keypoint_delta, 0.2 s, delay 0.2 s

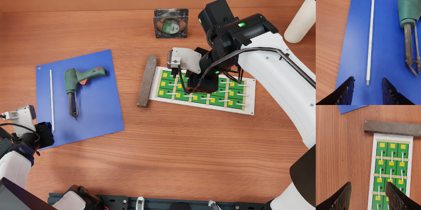R 41 564 288, -46 89 5, 12 0 99, 45. L -418 681 207, -15 74 66, 97 -3 25, 34. Camera 748, -7 93 37, 100 8 0

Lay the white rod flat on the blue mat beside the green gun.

R500500500499500495500500504 L496441487503496505494492507
